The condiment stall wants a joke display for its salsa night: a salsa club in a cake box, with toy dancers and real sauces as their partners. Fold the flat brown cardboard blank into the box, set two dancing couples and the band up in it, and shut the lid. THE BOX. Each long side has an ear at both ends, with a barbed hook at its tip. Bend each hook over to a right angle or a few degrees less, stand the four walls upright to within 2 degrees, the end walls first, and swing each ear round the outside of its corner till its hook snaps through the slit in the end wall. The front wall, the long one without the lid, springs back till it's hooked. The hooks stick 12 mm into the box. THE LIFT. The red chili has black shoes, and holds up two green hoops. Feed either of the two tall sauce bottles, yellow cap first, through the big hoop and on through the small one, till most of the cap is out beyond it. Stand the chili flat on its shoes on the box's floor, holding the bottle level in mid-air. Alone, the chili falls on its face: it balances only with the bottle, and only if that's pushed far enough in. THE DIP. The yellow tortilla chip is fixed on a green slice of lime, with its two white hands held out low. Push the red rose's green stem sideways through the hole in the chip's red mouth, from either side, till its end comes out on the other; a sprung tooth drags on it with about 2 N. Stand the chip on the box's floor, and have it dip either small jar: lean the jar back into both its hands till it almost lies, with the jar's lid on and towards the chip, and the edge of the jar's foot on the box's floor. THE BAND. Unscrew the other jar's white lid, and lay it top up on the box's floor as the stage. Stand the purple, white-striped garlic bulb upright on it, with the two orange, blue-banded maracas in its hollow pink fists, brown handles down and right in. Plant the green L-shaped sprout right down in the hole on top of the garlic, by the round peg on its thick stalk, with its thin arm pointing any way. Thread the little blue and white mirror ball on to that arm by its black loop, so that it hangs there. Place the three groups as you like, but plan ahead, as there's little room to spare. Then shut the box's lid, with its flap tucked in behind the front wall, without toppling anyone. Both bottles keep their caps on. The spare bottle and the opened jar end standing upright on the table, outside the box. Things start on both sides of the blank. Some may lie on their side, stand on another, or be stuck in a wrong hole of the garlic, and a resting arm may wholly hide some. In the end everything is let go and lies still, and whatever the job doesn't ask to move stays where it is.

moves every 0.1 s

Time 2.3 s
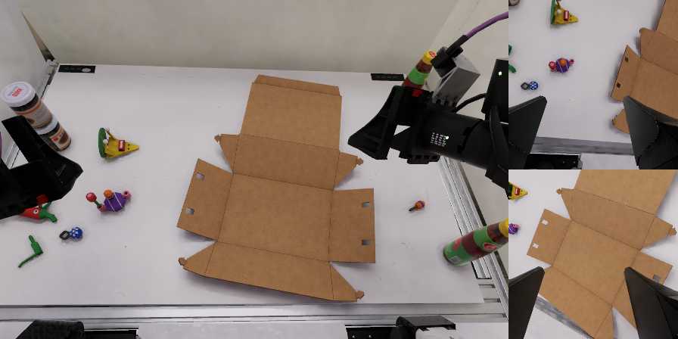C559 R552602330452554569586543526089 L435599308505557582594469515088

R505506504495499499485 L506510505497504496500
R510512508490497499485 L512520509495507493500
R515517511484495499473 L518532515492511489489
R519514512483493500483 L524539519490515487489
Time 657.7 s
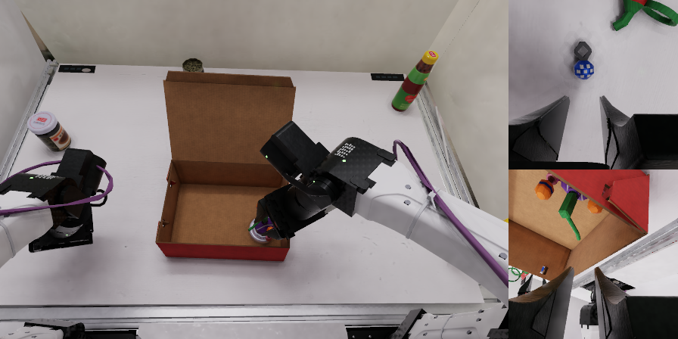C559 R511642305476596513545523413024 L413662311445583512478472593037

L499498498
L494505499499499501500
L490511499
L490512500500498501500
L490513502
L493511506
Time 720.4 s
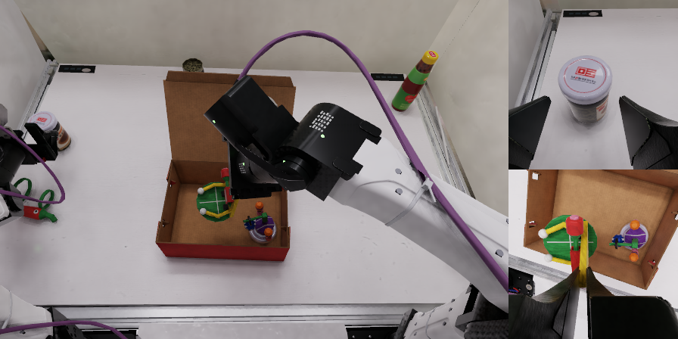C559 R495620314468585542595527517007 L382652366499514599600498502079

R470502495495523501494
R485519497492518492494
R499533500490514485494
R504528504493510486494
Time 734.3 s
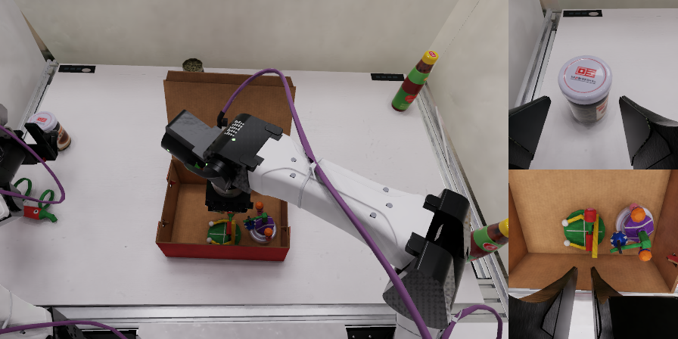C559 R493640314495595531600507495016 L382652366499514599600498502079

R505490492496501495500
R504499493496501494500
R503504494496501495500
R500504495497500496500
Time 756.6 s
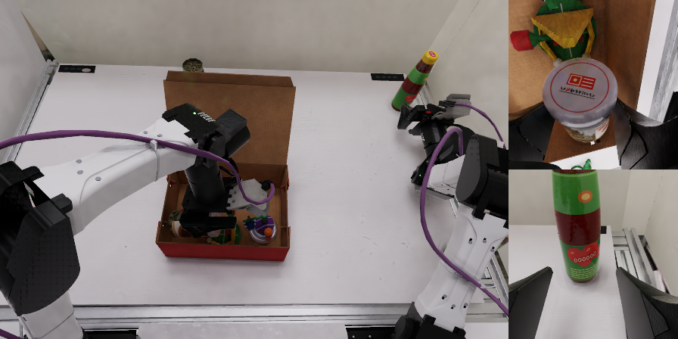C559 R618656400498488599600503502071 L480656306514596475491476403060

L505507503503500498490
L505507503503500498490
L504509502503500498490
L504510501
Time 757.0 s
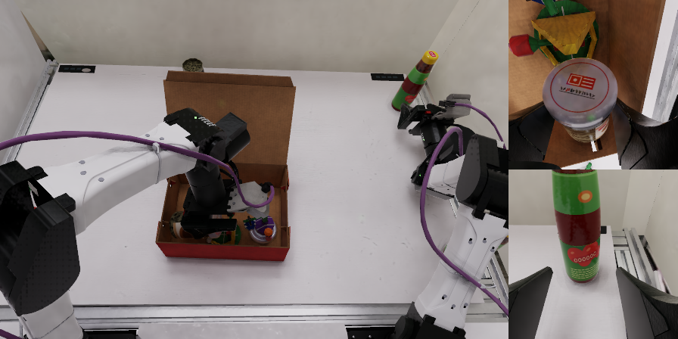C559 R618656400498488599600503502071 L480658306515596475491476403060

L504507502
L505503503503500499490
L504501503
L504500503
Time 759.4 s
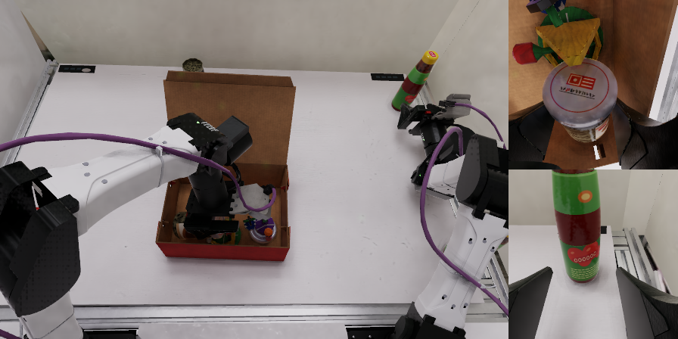C559 R618656400498488599600503503071 L481660307515596477490478403060

L499506500
L500507501
L501507502
L501508502
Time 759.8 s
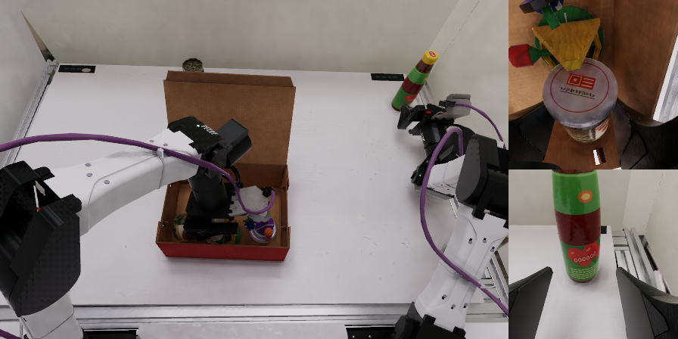C559 R618656400498488599600503503071 L481661307515596477490479403060

L501507502
L500507501
L500506501
L500507501
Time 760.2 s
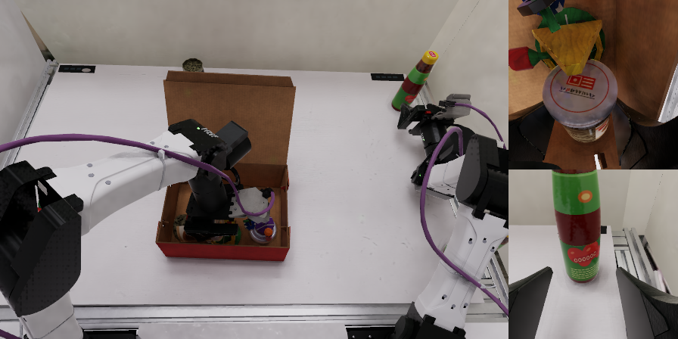C559 R618656400498488599600503503071 L481663307515596478490479403060

L500507501
L500507501
L500506501
L500505501
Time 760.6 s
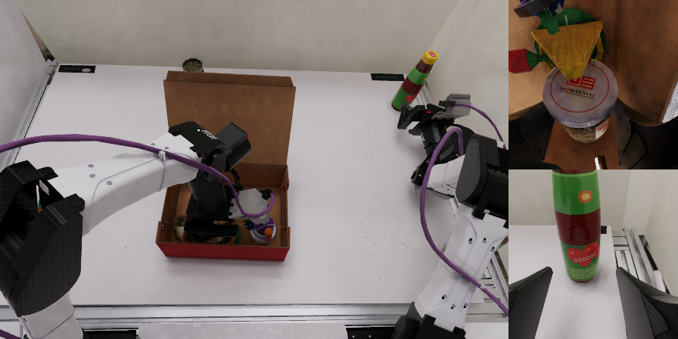C559 R618656400498488599600503503071 L481664307516596478490479403060

L500504501
L500504501
L500504501
L500503501
L500503501
L500503501
L500503501
L500503501
L500503501
L500503501
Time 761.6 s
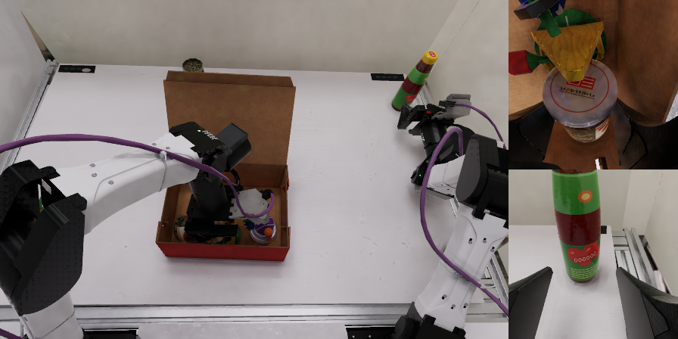C559 R618656400498488599600503503071 L481664307515596478490479403060

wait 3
L500502501
L500503501
L500503501
L501503500
L501503500
L500503500
L500503500
L500503500
L500503500
L500503500
L501503500
L501503500
L501503499
L500503500
L501502500
L500503499
L501502499
L501503500
L501503500
L501502500
L501502500
L501502500
L501503500
L501502500
L501502499
L501502499
L501503499
L500502500
L500502500
hold
L501501499
L501501499499500499514
L501500499499500499512
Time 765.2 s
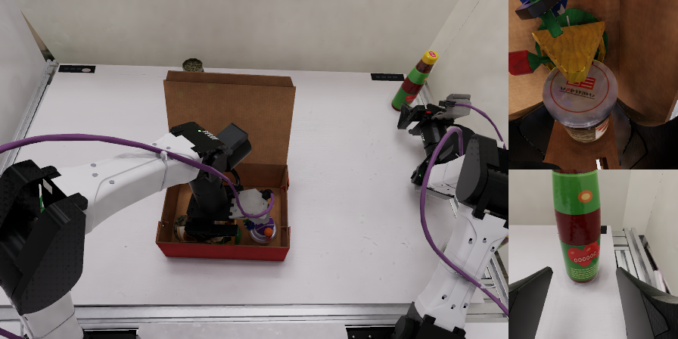C559 R618656400498489599600503503071 L481664307515596478490479403065

L501500499499500499511
hold
L501494499
L501490499
L501484499
L502478498
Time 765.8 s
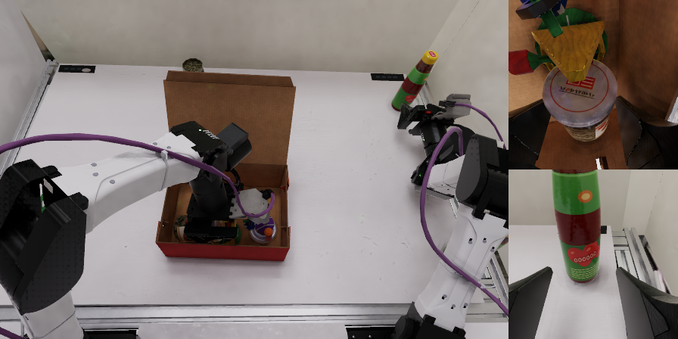C559 R618656400498489599600503503071 L481664307515596478490479403071

L502467498
L500459497
L499452496
L497448494
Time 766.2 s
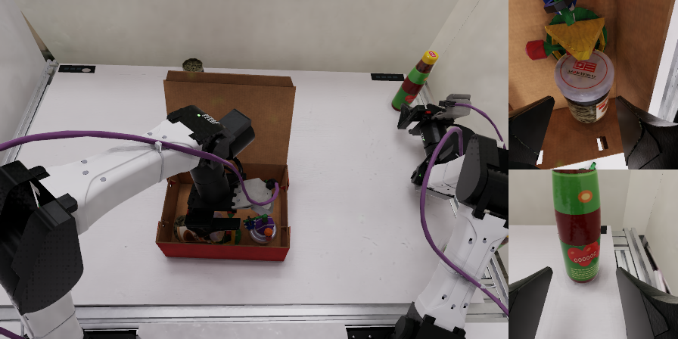C559 R618656400498489599600503503071 L482655309516596478490480403071

L496453491
L494459490
L494471490
L494479491
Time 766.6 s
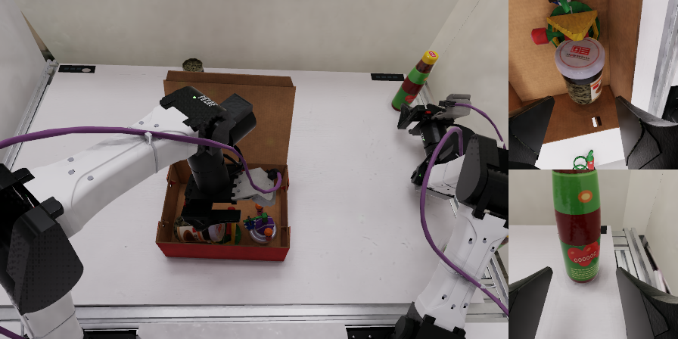C559 R618656400498489599600503503071 L482647308515596477490479403071

L496484492
L498486494
L499486495
L499486496
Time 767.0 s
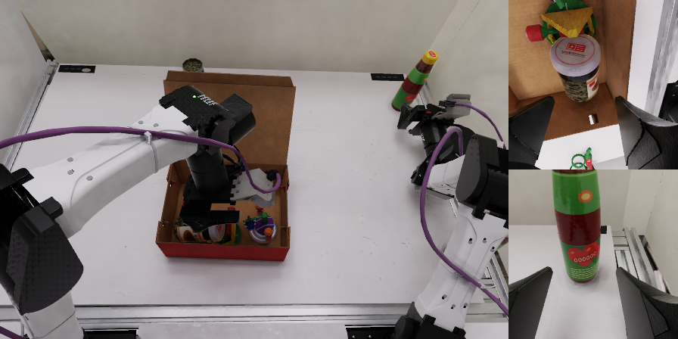C559 R618656400498489599600503503071 L481647308514596476491477403071

L499486496
L499486496
L500486496
L500486496
L500486496
L500486497
L499486497
L500487497
L500488497
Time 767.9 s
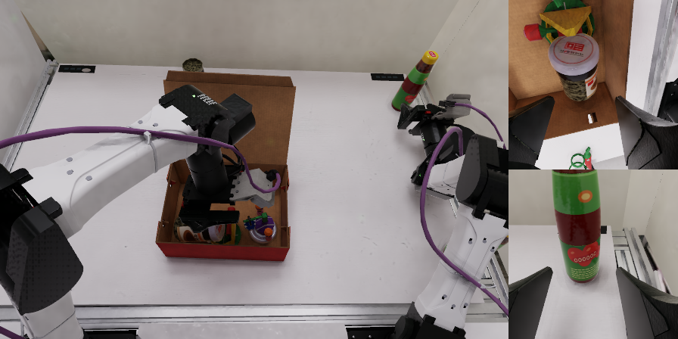C559 R618656400498489599600503503071 L481646307513596476491477403071

L500488497502500497500
L500488498502500497500
L500488498
L500489498
L500490498
L500490498
L500490498
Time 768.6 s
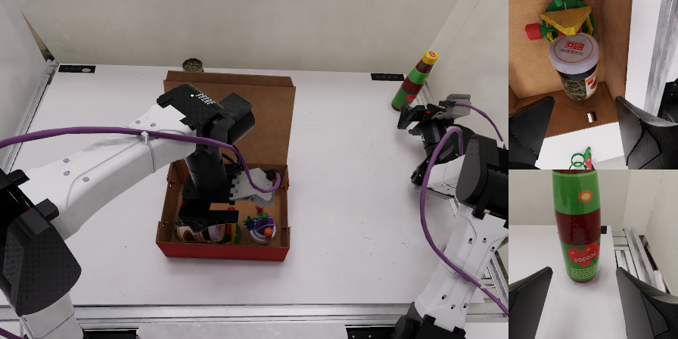C559 R618656400498489599600503503071 L481645307514596477490478403071

L500491497
L500493498
L500497499
hold
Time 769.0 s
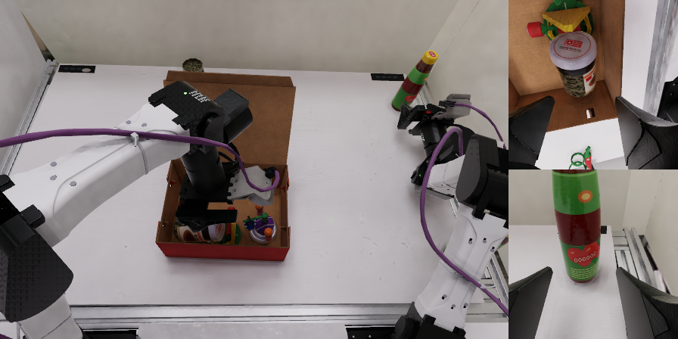C559 R618656400498489599600503503071 L481643307516596478490479403071

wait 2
R498499502498504500500 L495494504502497501495
R497499503495509500500 L489488508505493501495
R494498505493513501500 L478489515510487501489
R494493505491517501500 L467491521515481501492
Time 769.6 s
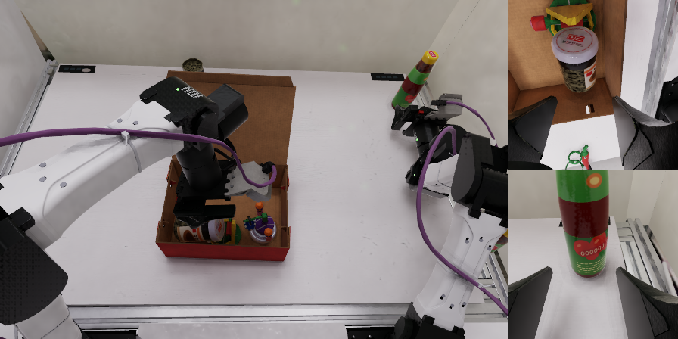C559 R615660402502495600600505498071 L479641308518597482495482402062

R499484504493519499500 L459497524518477502494
R505477503494519498500 L459503526520476502500
R510479501496518498500 L462507528520475502500
R511485499496516499500 L463509529521474502500
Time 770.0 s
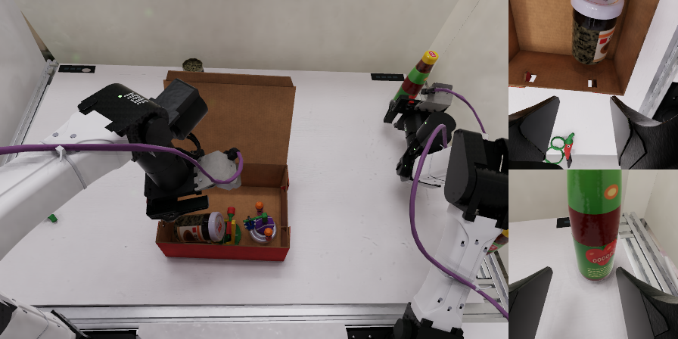C559 R613658404515502599599505485071 L466640310519598499516496401059

R511488498497512498500 L464509528521473501487
R509486498499508498500 L463509526521472500487
R508481499501505497500 L463508525520472499491
R507477500503504497500 L463508524520472498500
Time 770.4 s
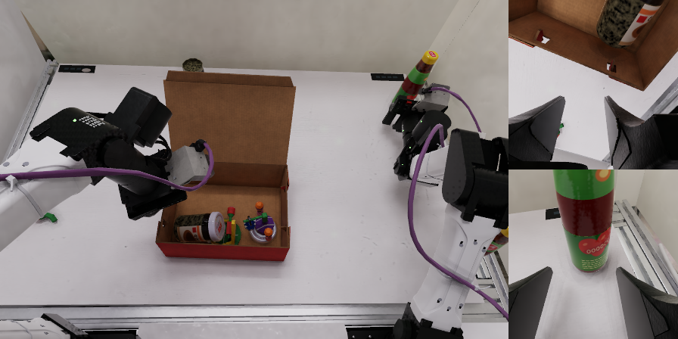C559 R614661403520507598598504479071 L456643313518597518540510409047

R506476500504503497500 L464508523520471498500
R505475501504503497500 L464509521519471498500
R505474501504503497500 L464508520519471497488
R505474501504503497500 L463507519519471497488
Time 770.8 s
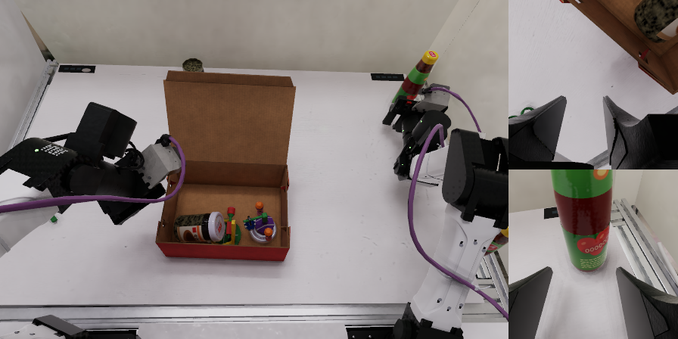C559 R614661403521507597598504479071 L446646314514593535561519424040

R504474501504502497500 L462507517519470497491
R504474501504502497500 L462507516519470497500
R504474501504502497500 L462507515519470496500
R504474501505502497500 L462507514518470496500
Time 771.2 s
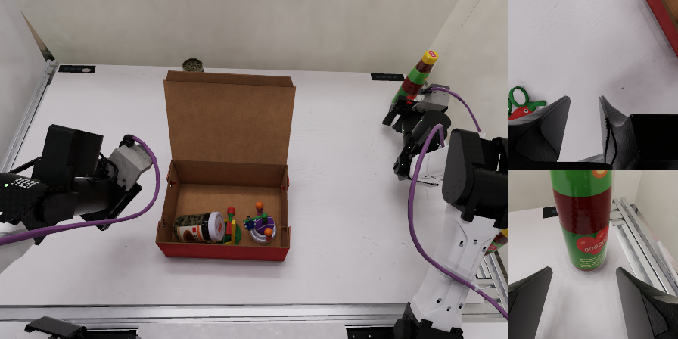C559 R614661403521508597598504478071 L436649314507587549580525445035

R504473501505502497500 L462506513518470496487
R504473501505502497500 L462505513518470496487
R504473501505502497500 L461505512518470496490
R504473501505502497500 L461504510518470496500
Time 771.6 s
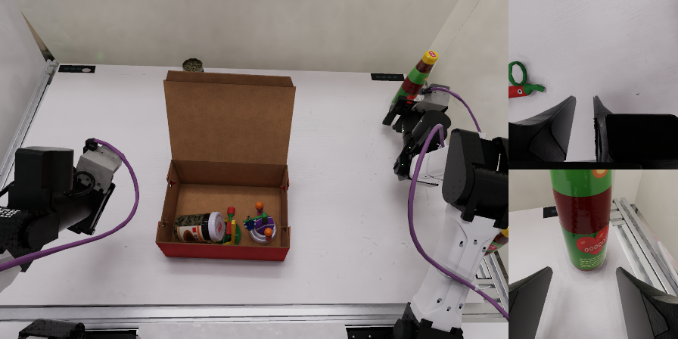C559 R614661403521507597598504478071 L426652314497580560592525470022

R504473501505502497500 L461503510519470496500
R503475501504502498500 L461503509519470496500
R503483501503502498500 L460503508519470496500
R502494500 L460502508518470496500
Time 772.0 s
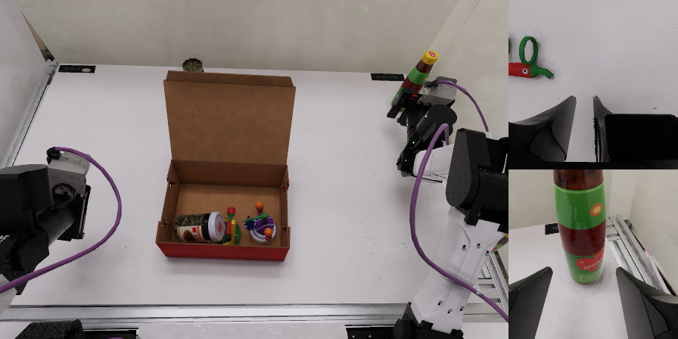C559 R615654403523502597597503477071 L417655313485573567598522498022

R501503500 L461501507519470497500
R500505500 L461500507519470497500
R500505500 L461500506519469497500
R499505500 L460499506519469497500
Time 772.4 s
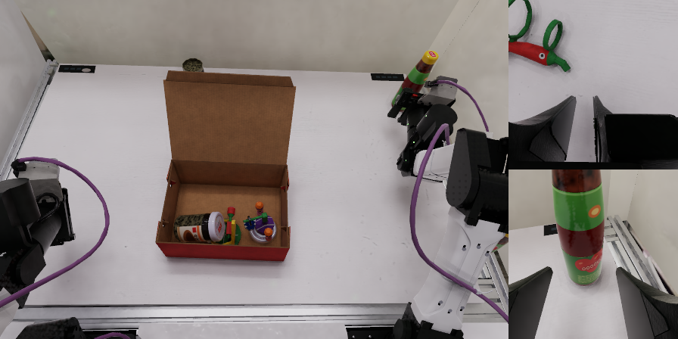C559 R615653403523502597597503477071 L409657312473567569596517521022

R499505500 L460498506520469498500
R499505500 L461498505520469499500
R499505500 L461496505521468499500
R499505500 L461494505521468500500
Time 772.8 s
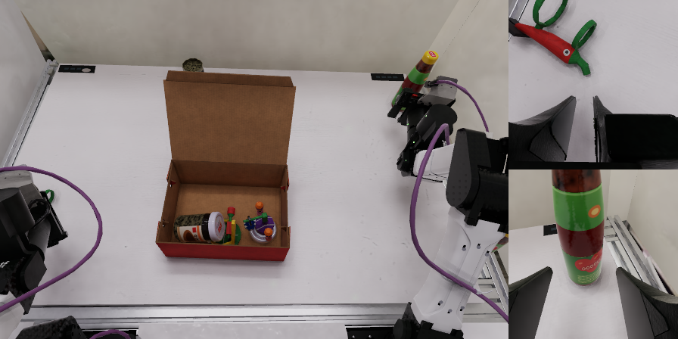C559 R615653403524502597597503476071 L400659313456559568587508549022

R499505500 L461494505521468500500
R499505500 L461496504521468501500
R500505500 L462496503521467501500
R500505500 L463494503522467502500
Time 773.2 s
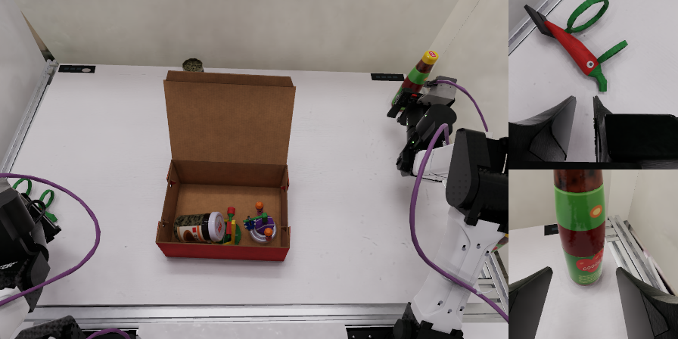C559 R615653403523502597597503476071 L392661314442552562572498569022

R501504500 L463491503523467503500
R500504500 L464490503523466503500
R500504500 L464490502523466504500
R500504500 L465490501523466504500
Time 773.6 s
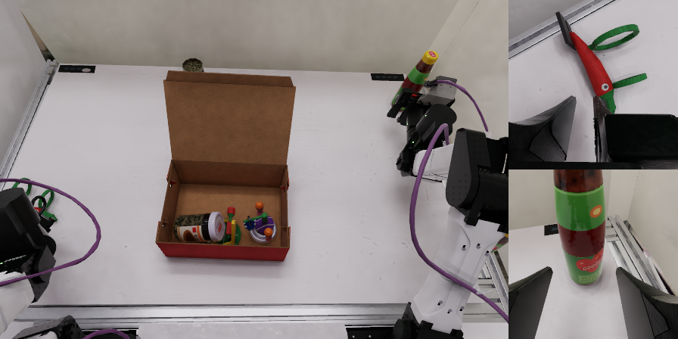C559 R615653403523502597597503476071 L385662315427545552553488584022

R501504500 L467489502522470505500
R500504500 L470487502520475506500
R501504500 L473486503518479506500
R501504500 L476485502515483506500
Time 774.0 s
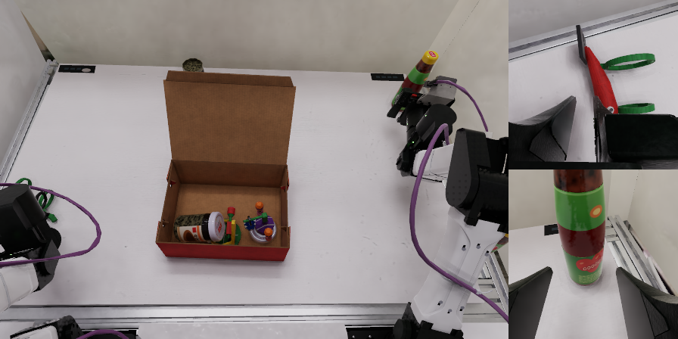C559 R615653403523502597597503476071 L379662316419539543538479590022

R500504500 L478486502512486505500
R500504500 L479487503510489505500
R500504500 L480488503508491505500
R501504500 L480491503506492505500
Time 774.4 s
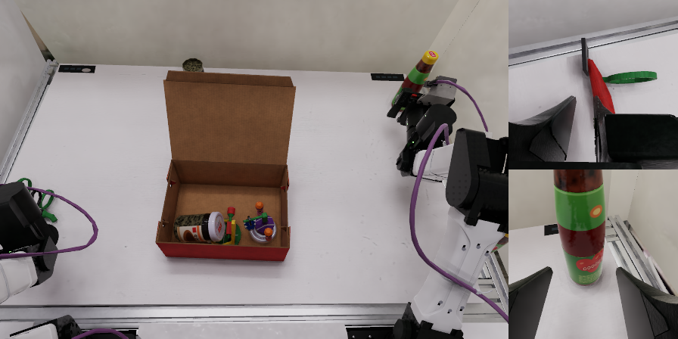C559 R615653403524502597597503476071 L375662317416536540533476591022

R500504500 L483492503506493504500
R501504500 L486491503506494504500
R501504500 L489491502505495504500
R500504500 L491491501505496504500
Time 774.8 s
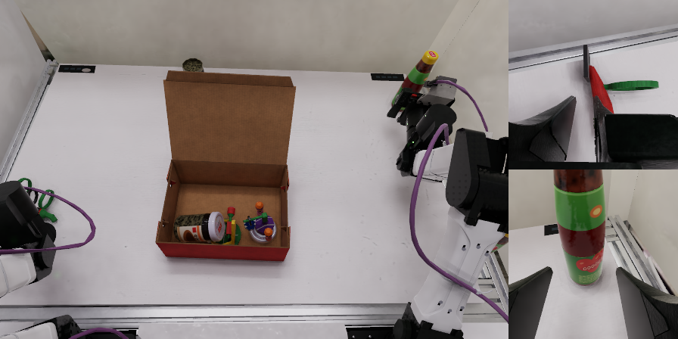C559 R615653403524502597597503476071 L373661318415535539531474591022

R500504500 L491492501504496504500
R501504500 L492493501504496503500
R500504500 L492494500503496503500
R501504500 L492494500503496503500
R501504500 L492494500503496503500
R501504500 L492494500503496503500
R501504500 L492494500503496503500
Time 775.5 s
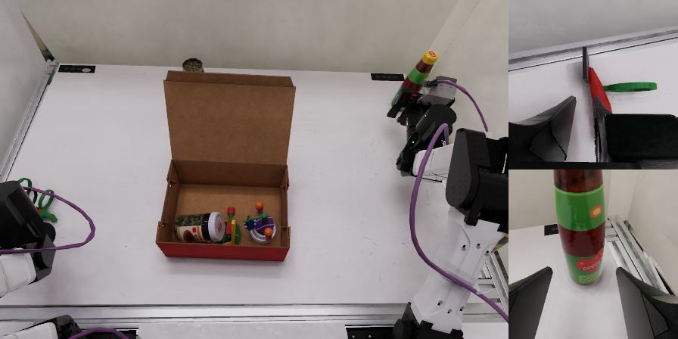C559 R615653403524502597597503476071 L373661318415535539531474591022

R500504500 L492494500503496503500
R501504500 L493494500503496503500
R500504500 L495494500502497503500
R500504500 L496495499502497503500
